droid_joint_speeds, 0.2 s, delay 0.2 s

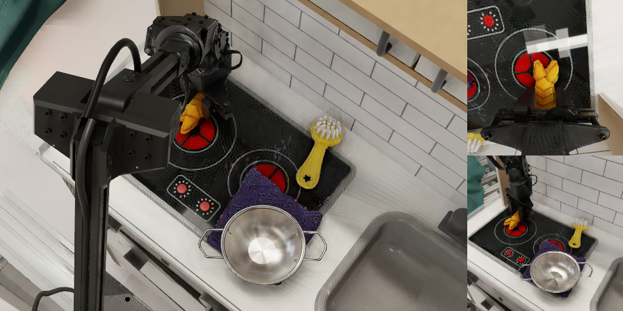R joints 23 32 11 2 47 32, 323 141 24, -1 -1 -100, 17 98 -1, 27. Camera 27 -151 878, 28 23 -93, 64 -77 0

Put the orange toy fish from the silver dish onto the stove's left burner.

[0.00, -0.01, 0.01, 0.00, -0.03, 0.00, 0.18]
